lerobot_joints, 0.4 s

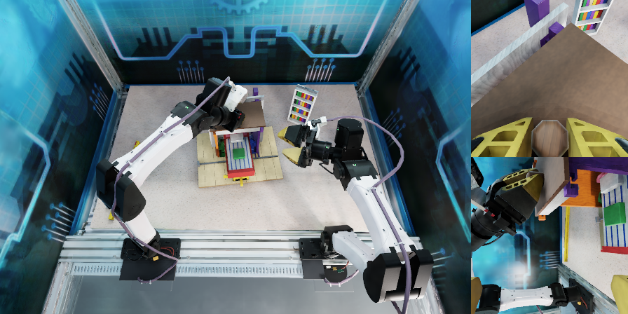R joints 5 58 45 -15 -59 60, 258 -137 277, 38 90 -24, 0 -26 -97, 92. L joints -37 99 95 -40 1 1, 384 7 258, 56 -45 -70, -62 -78 0, 22. Camera -152 -7 942, 48 2 -88, 0 -100 -2
{"right_j1.pos": 4.8, "right_j2.pos": 57.5, "right_j3.pos": 44.8, "right_j4.pos": -15.0, "right_j5.pos": -59.0, "right_j6.pos": 60.5, "right_grip.pos": 99, "left_j1.pos": -37.1, "left_j2.pos": 99.0, "left_j3.pos": 94.8, "left_j4.pos": -39.8, "left_j5.pos": 1.0, "left_j6.pos": 0.7, "left_grip.pos": 24}

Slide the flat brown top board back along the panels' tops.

{"right_j1.pos": 4.8, "right_j2.pos": 57.5, "right_j3.pos": 44.8, "right_j4.pos": -15.0, "right_j5.pos": -59.0, "right_j6.pos": 60.5, "right_grip.pos": 100, "left_j1.pos": -35.9, "left_j2.pos": 100.9, "left_j3.pos": 96.9, "left_j4.pos": -40.4, "left_j5.pos": 2.1, "left_j6.pos": 1.6, "left_grip.pos": 0}
